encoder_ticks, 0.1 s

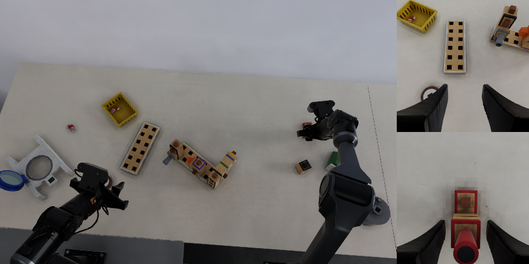R joints -15 132 -98 10 47 -33, 482 -429 32, 25 5 -97, 18 -98 0, 55. L joints -18 55 -26 1 27 0, 234 217 161, 58 -20 -79, -33 -94 -1, 44. Camera 71 -36 966, 39 2 -92, 6 -100 0
1879,3547,936,2163,2587,1667,55,1846,2676,1750,2054,2355,2048,44

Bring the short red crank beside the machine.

1879,3547,936,2163,2587,1667,13,1846,2676,1750,2054,2355,2048,44
